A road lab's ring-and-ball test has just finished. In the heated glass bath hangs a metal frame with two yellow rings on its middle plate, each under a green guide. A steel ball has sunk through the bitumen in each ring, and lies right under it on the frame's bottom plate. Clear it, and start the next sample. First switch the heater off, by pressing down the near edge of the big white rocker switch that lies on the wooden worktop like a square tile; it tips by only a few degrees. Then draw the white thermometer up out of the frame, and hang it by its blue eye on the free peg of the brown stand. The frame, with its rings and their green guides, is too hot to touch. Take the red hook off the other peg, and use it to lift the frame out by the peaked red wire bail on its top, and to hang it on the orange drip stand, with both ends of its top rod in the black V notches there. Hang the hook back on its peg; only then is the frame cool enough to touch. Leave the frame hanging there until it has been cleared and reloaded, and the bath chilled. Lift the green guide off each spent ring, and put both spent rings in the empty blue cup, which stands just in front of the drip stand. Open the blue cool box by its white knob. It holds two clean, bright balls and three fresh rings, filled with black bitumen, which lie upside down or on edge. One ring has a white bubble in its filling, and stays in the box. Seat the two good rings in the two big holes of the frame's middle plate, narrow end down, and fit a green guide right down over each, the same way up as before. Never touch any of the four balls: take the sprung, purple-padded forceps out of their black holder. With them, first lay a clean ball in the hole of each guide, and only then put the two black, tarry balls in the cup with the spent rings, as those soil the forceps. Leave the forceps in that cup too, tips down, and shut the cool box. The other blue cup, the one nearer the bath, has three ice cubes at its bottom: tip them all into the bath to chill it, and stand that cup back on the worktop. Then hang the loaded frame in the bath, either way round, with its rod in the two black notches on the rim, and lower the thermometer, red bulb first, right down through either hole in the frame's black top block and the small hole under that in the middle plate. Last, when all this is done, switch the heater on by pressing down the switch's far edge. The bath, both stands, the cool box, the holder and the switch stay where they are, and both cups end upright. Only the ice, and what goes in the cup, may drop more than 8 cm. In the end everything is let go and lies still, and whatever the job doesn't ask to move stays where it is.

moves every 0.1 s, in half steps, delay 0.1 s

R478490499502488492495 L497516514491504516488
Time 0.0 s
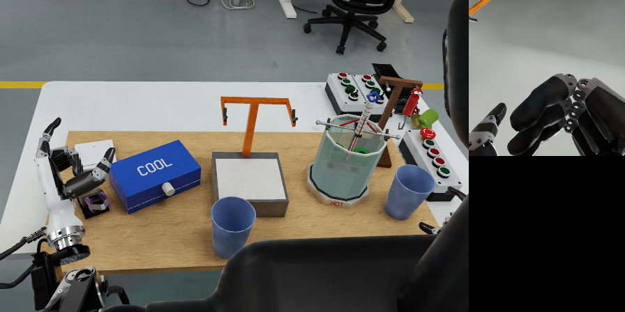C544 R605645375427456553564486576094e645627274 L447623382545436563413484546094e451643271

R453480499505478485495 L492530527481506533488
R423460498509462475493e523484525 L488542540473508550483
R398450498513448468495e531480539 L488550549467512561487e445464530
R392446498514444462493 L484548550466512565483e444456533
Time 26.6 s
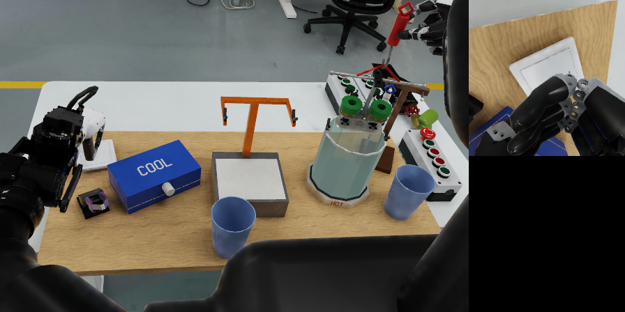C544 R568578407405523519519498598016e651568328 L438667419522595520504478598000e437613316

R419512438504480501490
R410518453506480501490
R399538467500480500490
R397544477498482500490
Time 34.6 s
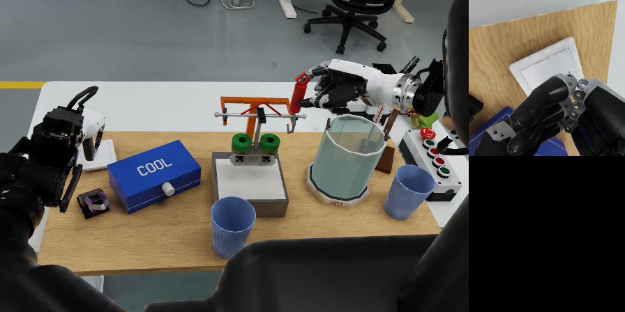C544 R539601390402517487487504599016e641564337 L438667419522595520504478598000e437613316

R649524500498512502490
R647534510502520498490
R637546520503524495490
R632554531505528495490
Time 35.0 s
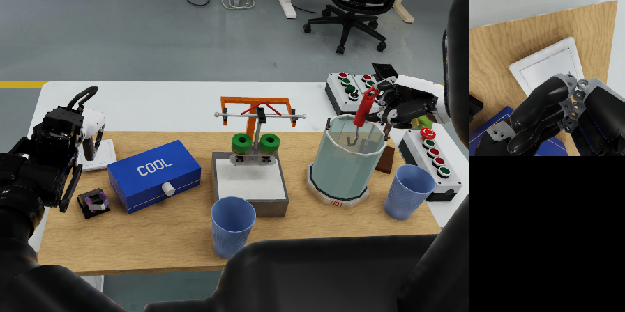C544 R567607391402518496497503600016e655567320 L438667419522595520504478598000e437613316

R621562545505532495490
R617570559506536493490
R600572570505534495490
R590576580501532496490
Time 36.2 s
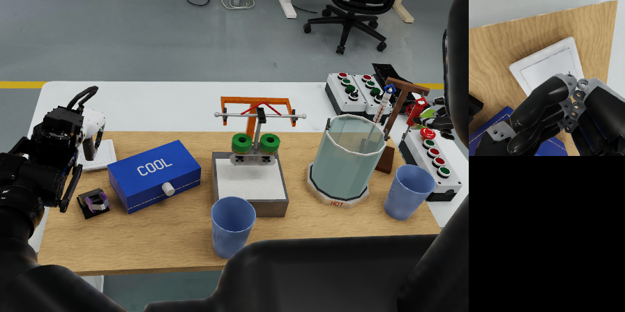C544 R608636432413522545545496589016e651581332 L438667419522595520504478598000e437613316

R500506500
R502504498
R502504498
R502504498
R502504498
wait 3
R504502503
R505502503
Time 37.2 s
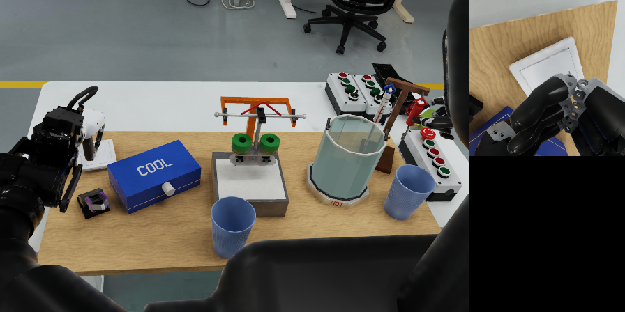C544 R609636432413522545545497589016e651581332 L438667419522595520504478598000e437613316

R506502509
R505500515
R505500517
R505500517
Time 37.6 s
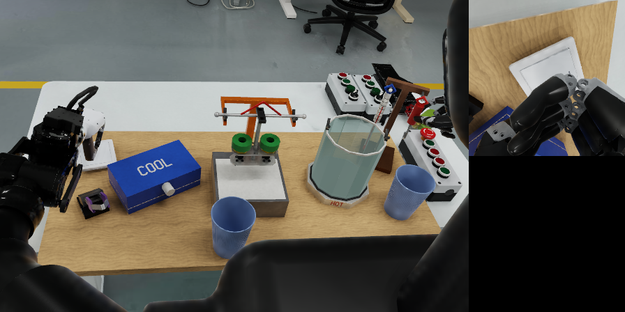C544 R610636434413522545545497589016e650582333 L438667419522595520504478598000e437613316

R502500511
R499498504
hold
hold
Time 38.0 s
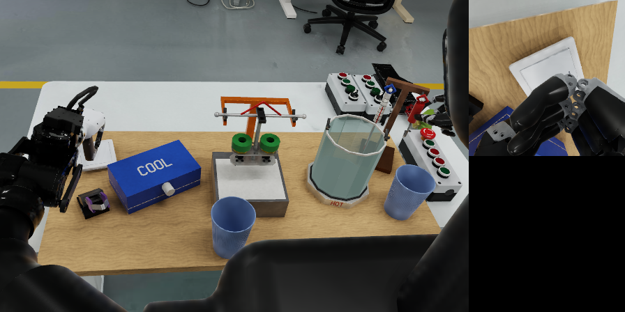C544 R611637435413522545545497589016e650582334 L438667419522595520504478598000e437613316

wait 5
R499502504
R502504511
R501504506498500500527
R500504500498500500527
R500502500500500500517
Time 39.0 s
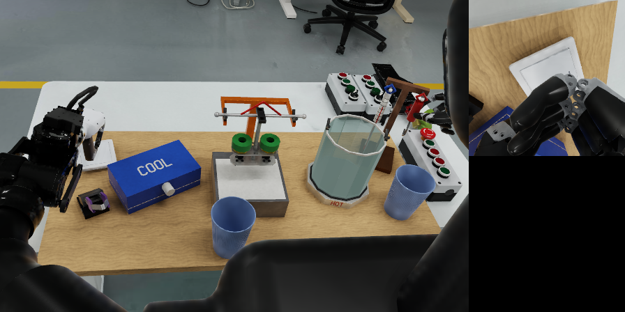C544 R611637437413522545545497589032e649583335 L438667419522595520504478598000e437613316

R500502500500500500505
hold
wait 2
R518496490498500500508
R537488481498500498508
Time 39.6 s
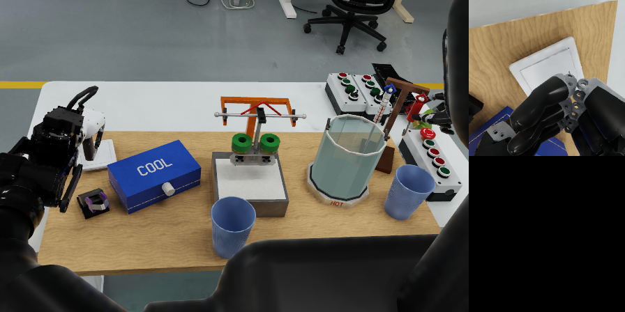C544 R611637436413522544545498589036e650581334 L438667419522595520504478598000e437613316

R538450485496504481494
R528420493492506468492
R494392511490498461500
R474402519481490453500
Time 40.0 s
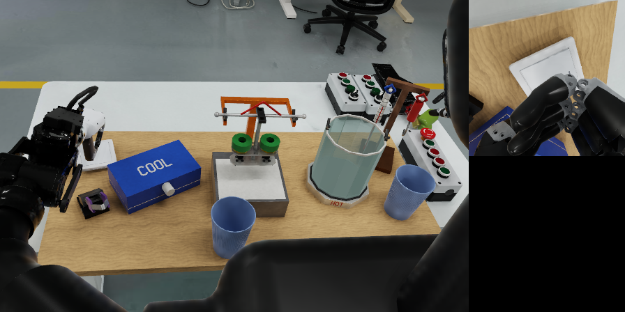C544 R617627434421545543546496589036e649574332 L438667419522595520504478598000e437613316

R458440545487486452500
R460482567493486456500
R455520548493490474500
R455526530500494490500
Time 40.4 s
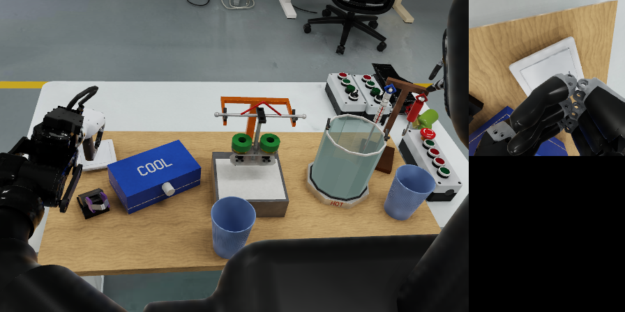C544 R610621443434568532537492593036e641568340 L438667419522595520504478598000e437613316

R478522510
R494510501
hold
hold
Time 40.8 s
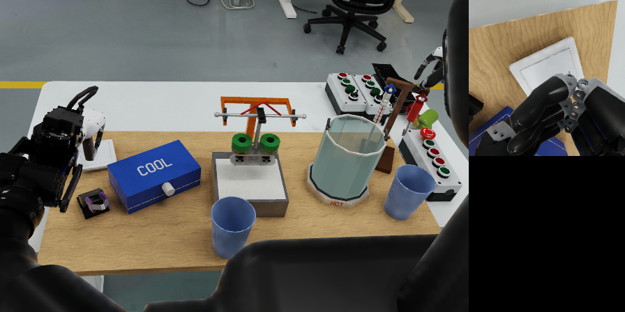C544 R608624444435569532536491593036e636569344 L438667419522595520504478598000e437613316

R495510505500500500493
R486518507498500500493
R482522509498500500492
R482520509500500500495
R489514504500500500477
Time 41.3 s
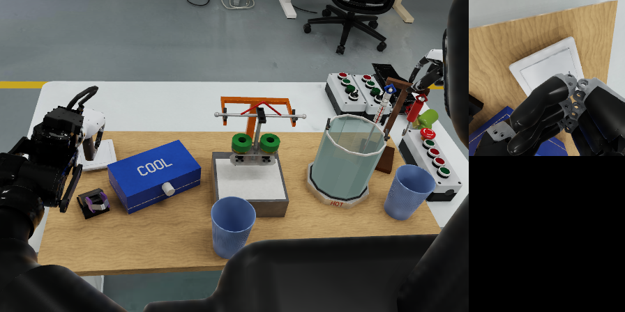C544 R605627446435570532536491593024e635571345 L438667419522595520504478598000e437613316

R496506501500500500478
R500500500500502500493
R500500500500502500492
R500500500500500500492
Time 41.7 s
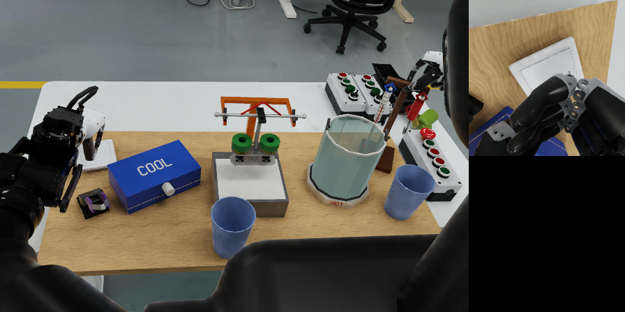C544 R604628446436570532536491593011e634571346 L438667419522595520504478598000e437613316

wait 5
R500496500
R500492500
R498494502500492500492
R495494505502484500492
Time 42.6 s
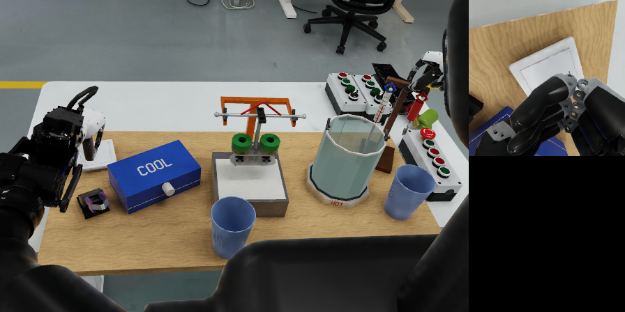C544 R604628446435570529534492594011e634571346 L438667419522595520504478598000e437613316

R494494509502482500492
R492494509502482500492
R490494508502482500492
R490494508502482500492
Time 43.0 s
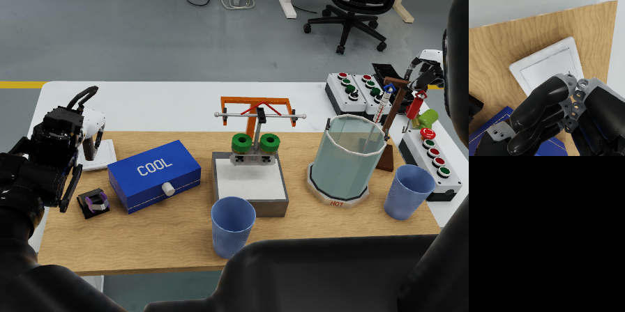C544 R603628447432570521522491597011e633572346 L438667419522595520504478598000e437613316

R490494508504482501492
R488494508504480501492
R493498507502488500492
R497502505
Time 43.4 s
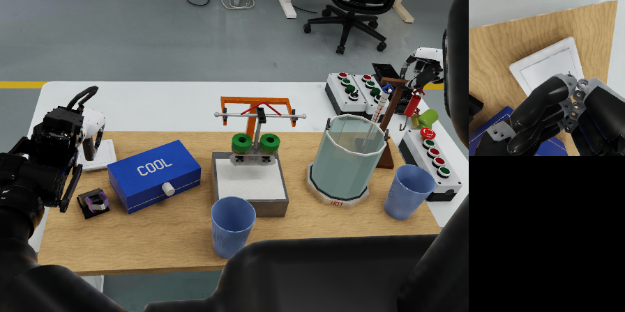C544 R601628448430570513508490599011e632574348 L438667419522595520504478598000e437613316

R497500504
hold
hold
hold
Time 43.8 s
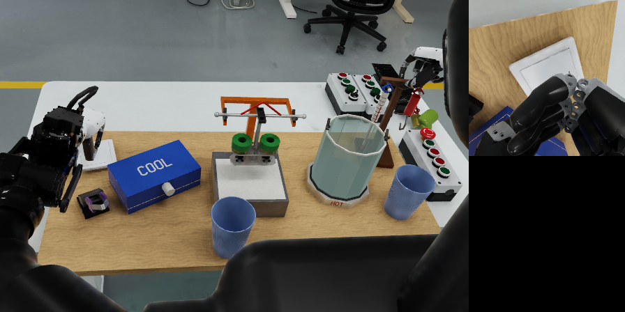C544 R601628448430570513508490599011e631575348 L438667419522595520504478598000e437613316

R500500498
R505500497
R505500497500500500527
R502498498500500500527
R502498500500500500516
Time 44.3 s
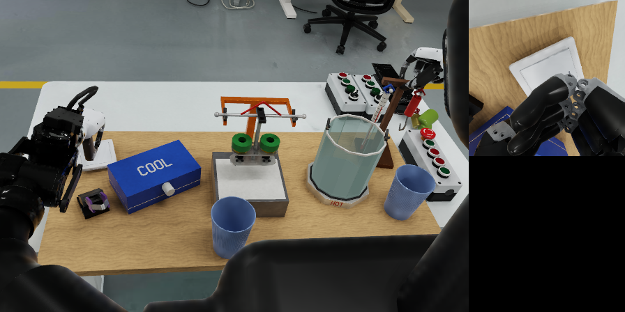C544 R602628448429570513508490599027e632575348 L438667419522595520504478598000e437613316

hold
hold
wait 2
R513484495500500500511
R524468491502498500511
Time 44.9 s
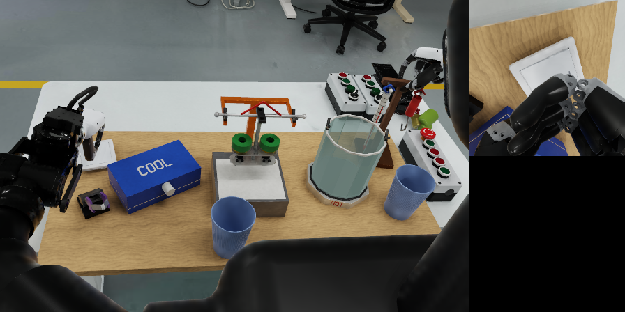C544 R602627448429570512508490599032e633574347 L438667419522595520504478598000e437613316

R492472478516490509509
R454488466529480518506
R430502453534474523506
R427506450536474524505
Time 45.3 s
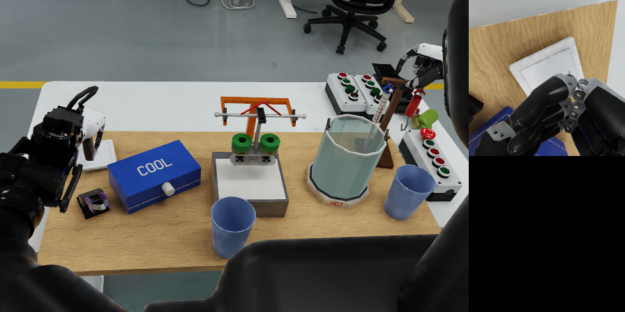C544 R594622442420558515497471596039e640574343 L438667419522595520504478598000e437613316

R415510436534474521506
R409512426532476521505
R407512414523484517506
R411514406514492513506e517530489
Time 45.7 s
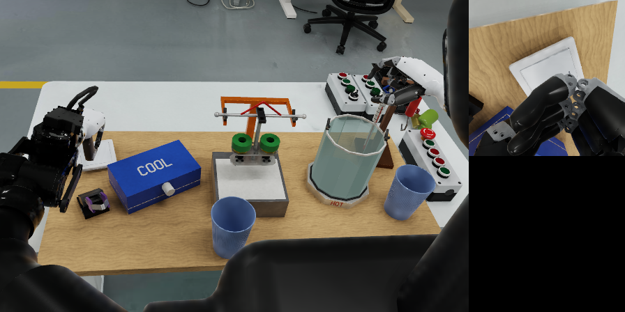C544 R577622430411544514488449585043e644580340 L438667419522595520504478598000e437613316

R414510401506498509507e515524489 L526490493501498486514
R425520399499506506505 L550480486500496471514
R419514396492508509506 L574472476497492456519
R415516395487512512506 L592464472495490446513
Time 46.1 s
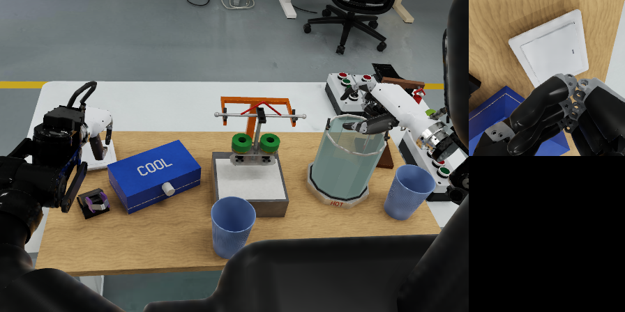C544 R558622408409538519494443582048e645589338 L448662417540589521496479598014e436615313

R420538400476514519508e487710446 L604458468496490438518
R442528435480512516507e466774389 L559476480497494463515
R457564430466528517500e359850293 L564480478495496462508
R465586460449538539507e322796294 L598462471496490440515
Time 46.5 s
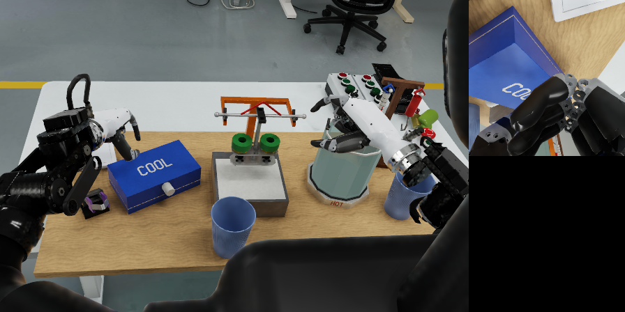C544 R540621393407532517497445584053e636616329 L465655412568570522483485597029e436620308

R478606499432546562506e313708317 L617458465496490432514
R483610535433534570506e359606383 L615462464494490431519
R468582545452512564505 L617460465495490434515
R484540550477506542505 L610464470496490442516
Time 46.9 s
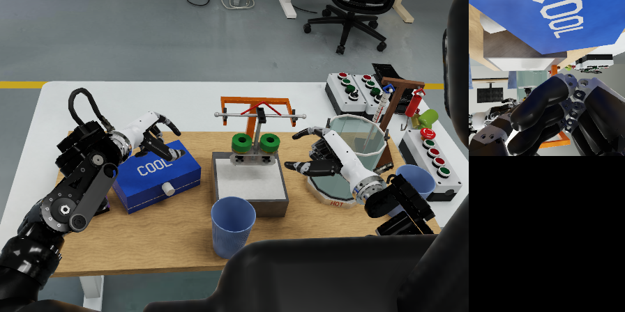C544 R536638399405500531530488594058e614645310 L490645406592529528471500596051e441630303

R486526536486504528505 L603470476496492450511
R486514528490504518500e500490531 L581484492498496471507
R483510521493502513500e508486540 L564498507498500489500
R498500520 L535500507
